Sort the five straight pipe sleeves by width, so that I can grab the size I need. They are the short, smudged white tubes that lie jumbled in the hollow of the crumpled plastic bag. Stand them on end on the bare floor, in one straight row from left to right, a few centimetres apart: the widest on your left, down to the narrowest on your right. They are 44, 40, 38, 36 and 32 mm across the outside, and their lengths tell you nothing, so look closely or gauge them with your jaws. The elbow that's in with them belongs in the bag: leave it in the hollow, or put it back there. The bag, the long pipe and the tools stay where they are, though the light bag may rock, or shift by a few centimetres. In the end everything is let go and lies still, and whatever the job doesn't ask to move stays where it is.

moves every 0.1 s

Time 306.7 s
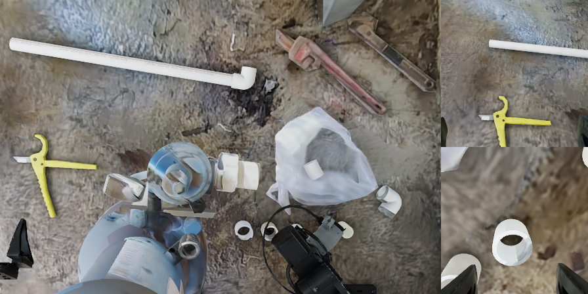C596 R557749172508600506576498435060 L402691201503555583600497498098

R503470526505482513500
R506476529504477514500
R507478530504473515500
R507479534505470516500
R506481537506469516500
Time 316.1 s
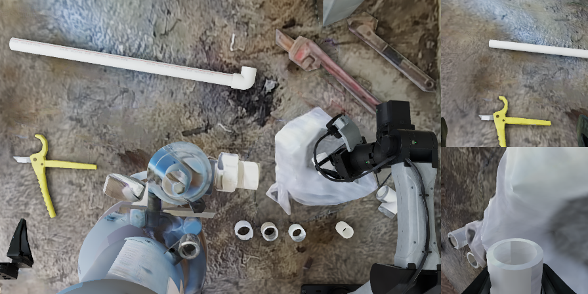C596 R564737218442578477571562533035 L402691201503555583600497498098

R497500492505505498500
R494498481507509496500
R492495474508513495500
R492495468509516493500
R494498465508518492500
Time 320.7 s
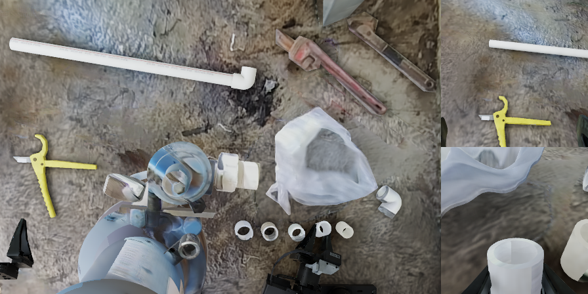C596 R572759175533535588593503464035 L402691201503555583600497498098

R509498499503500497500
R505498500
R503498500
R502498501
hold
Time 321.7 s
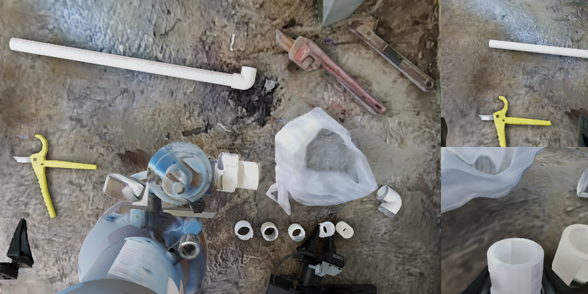C596 R574758175533532589593503464035 L402691201503555583600497498098

hold
R499501500500500500514
R499501500500500500514
R499500500500500500509
hold
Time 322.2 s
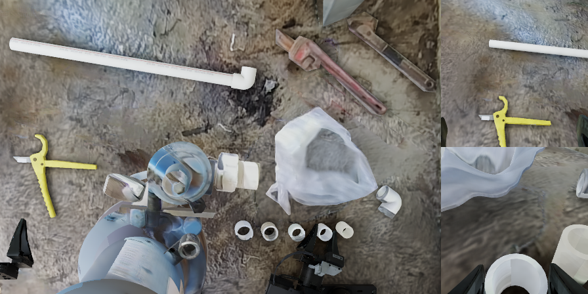C596 R574758174533532589593502465048 L402691201503555583600497498098

hold
hold
R499493500
R499486500
R497476501500501504500
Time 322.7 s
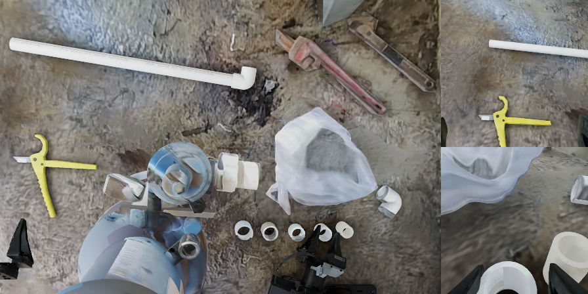C596 R575755174534532588593498464048 L402691201503555583600497498098

R495471502500501506500
R496473503499501508500
R500478503496501508500
R507487503491501506500
R511493502488500505500
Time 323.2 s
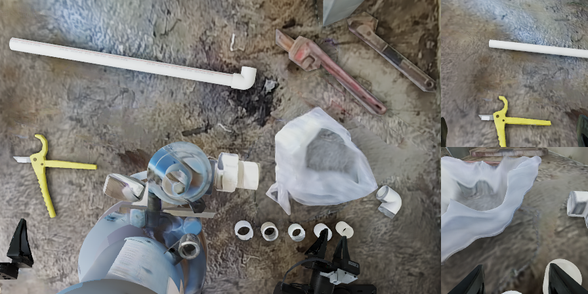C596 R577745175532536587591512461048 L402691201503555583600497498098

R515499501484499504500
R518504499481497502500
R519508497478495502500
R516510496477493502500
R512509497478491504505
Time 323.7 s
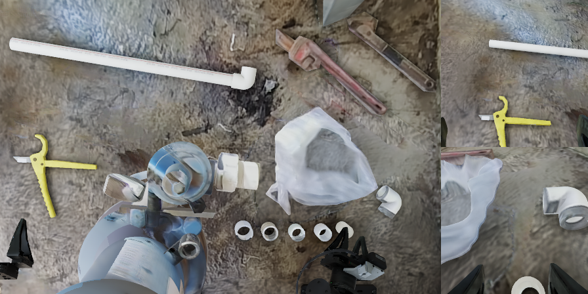C596 R588743176535553577586515450050 L402691201503555583600497498098

R507505499479489507505
R504499502482488510500
R501496504484487512500
R501495507484487514500
R501494509484487515500
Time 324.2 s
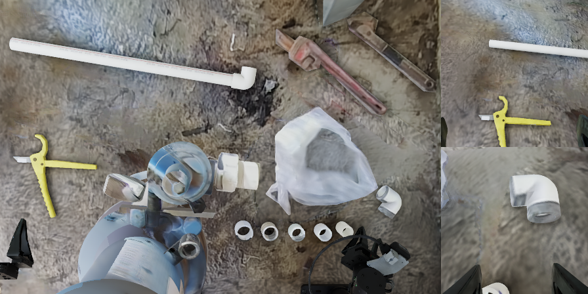C596 R599744175532574560581511443053 L402691201503555583600497498098

R504493511484487517505
R507491512486487519505
R511489514487489520500
R512487516488489519500
R505487516495489514500
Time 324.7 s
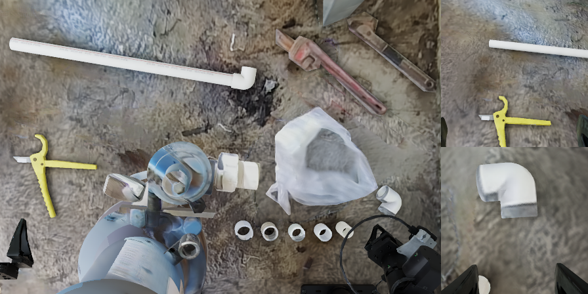C596 R608744176514593535579511439058 L402691201503555583600497498098

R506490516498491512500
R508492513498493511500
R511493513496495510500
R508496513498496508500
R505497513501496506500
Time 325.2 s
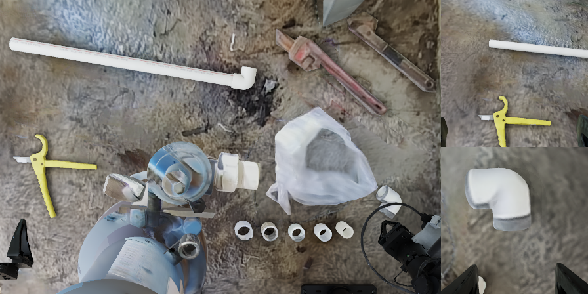C596 R612745178503597524579513440058 L402691201503555583600497498098

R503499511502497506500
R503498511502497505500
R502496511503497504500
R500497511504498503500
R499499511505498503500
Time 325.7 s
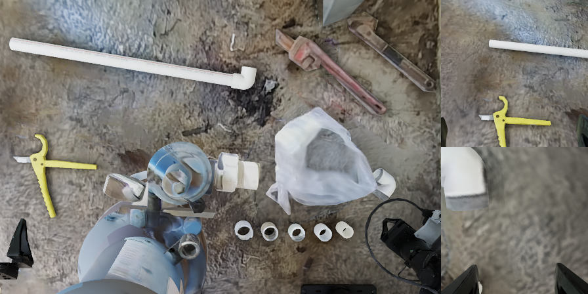C596 R614747179500598522579513440058 L402691201503555583600497498098

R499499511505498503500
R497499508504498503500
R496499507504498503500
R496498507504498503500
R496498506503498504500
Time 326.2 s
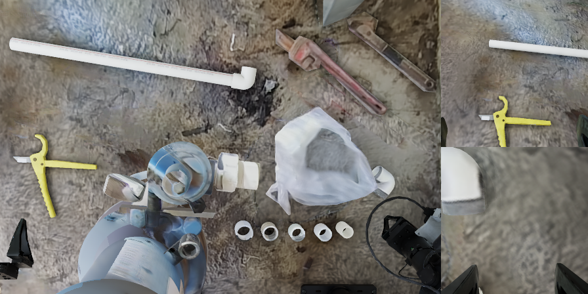C596 R614747180501597523579513440058 L402691201503555583600497498098

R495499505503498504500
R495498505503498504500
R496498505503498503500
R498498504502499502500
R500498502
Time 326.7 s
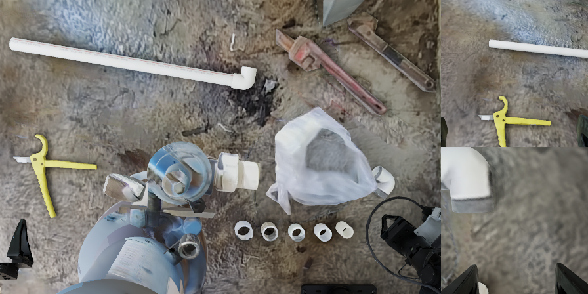C596 R613747181497597525579517442058 L402691201503555583600497498098

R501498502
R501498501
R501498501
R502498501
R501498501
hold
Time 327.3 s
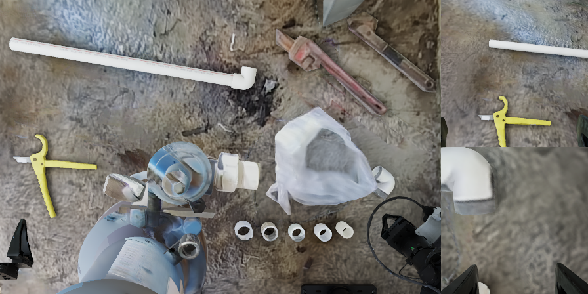C596 R613747182497597525579518442058 L402691201503555583600497498098

hold
hold
R502498504501500504500
R503496508502500508500
R504493515504499514500
R503491519505498518500
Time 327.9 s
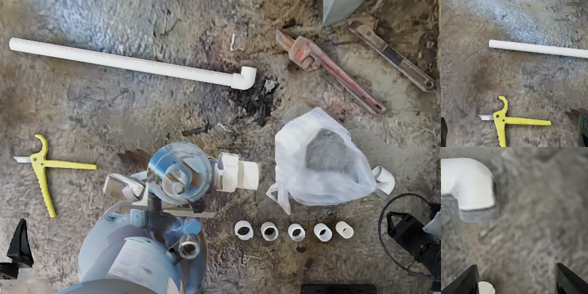C596 R615745184488596525576525440058 L402691201503555583600497498098

R500493516505498514500
R498496517506498513494
R496497517506498514494
R498498515505498513500
R495502512504498510500
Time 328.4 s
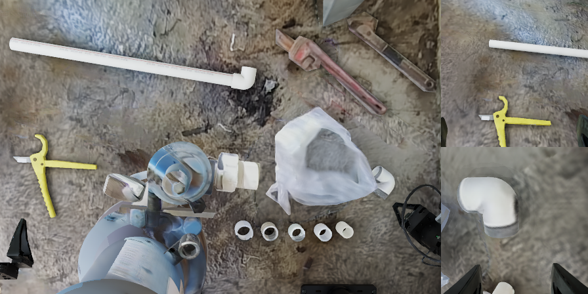C596 R616744190472592529571540442052 L402691201503555583600497498098

R494503510503498507500
R494505509503499506500
R495505509503499505500
R495506508502499504500
R494507506502499503500
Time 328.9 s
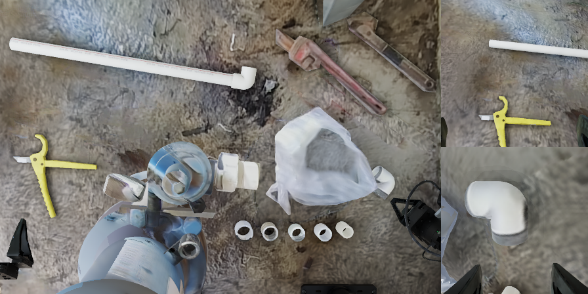C596 R616746193467589531569545443052 L402691201503555583600497498098

R495506505
R494505503
R493505500
R493505500
R493505499
R493505499
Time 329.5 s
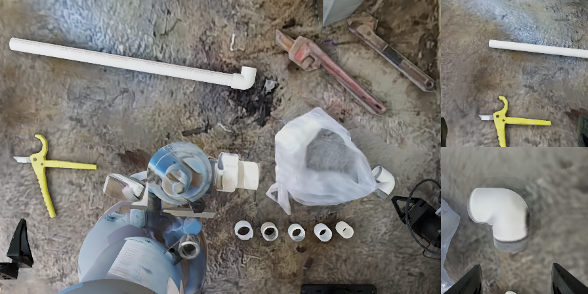C596 R616746194467589532569546444052 L402691201503555583600497498098

R493505499
R493505498
R494505498
R497503498
R499502499
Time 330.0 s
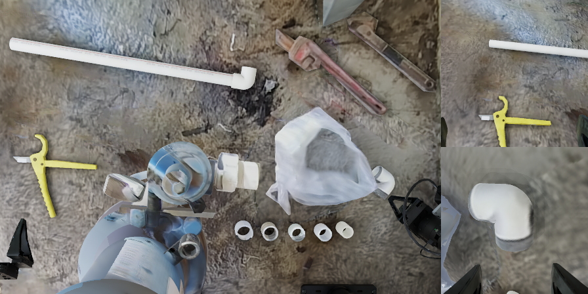C596 R614747194466588532569547445052 L402691201503555583600497498098

hold
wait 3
R496507499
R493514499499500500500
R489520501
R490521504
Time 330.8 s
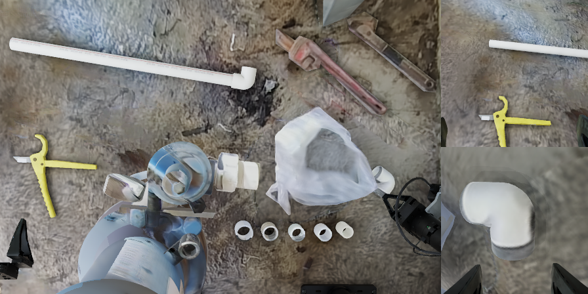C596 R612752195466588532569547445052 L402691201503555583600497498098

R493516503
R494513502
R496511503
R496512503
R497511501
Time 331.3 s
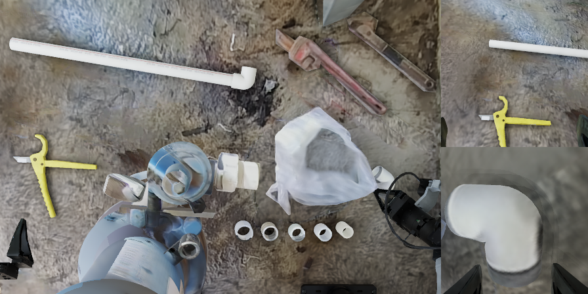C596 R609758196465588532569547445052 L402691201503555583600497498098

R498509501
R499506501
R500504503
R502503505
R503502506
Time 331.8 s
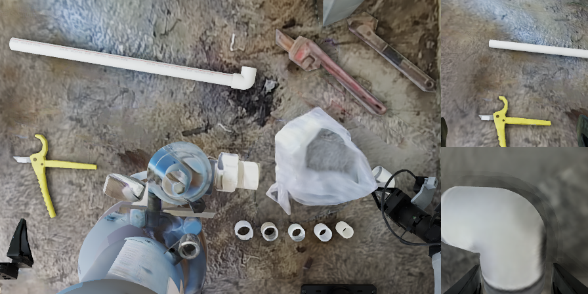C596 R608760197464588530568547444052 L402691201503555583600497498098

R504499505
R506497506
R506496506
R506496506
R506496506
R506496506
R506496506
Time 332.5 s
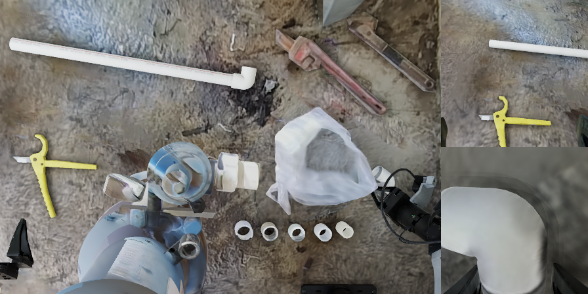C596 R608761197464588530568547443052 L402691201503555583600497498098

R506496505
R504497503
R502498501
hold
hold
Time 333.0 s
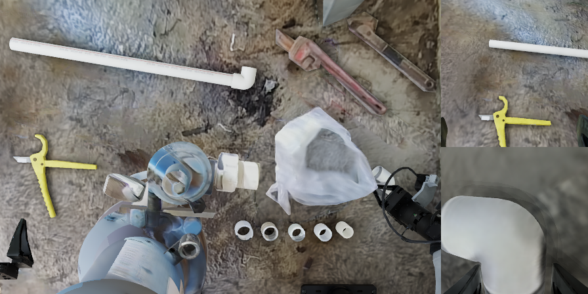C596 R609760198465589530569546444052 L402691201503555583600497498098

hold
hold
R500499500499500500483
R500499500499500500483
R500500500499500500492
R499501498499500501494
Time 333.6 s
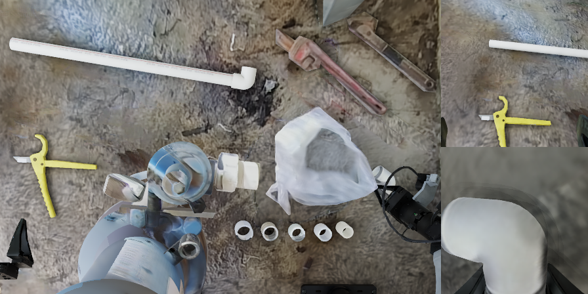C596 R610760199466589530569545444042 L402691201503555583600497498098

R499501499500500501494
R499500499500500501494
R502497502500500501504
R504493504
R507484505
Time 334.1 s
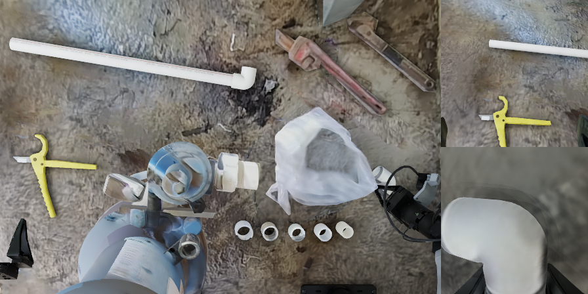C596 R610759199465589529569545443042 L402691201503555583600497498098

R508477503
R509472502
R510468502503499498500
R509470501505499497500
R507474500506499497500
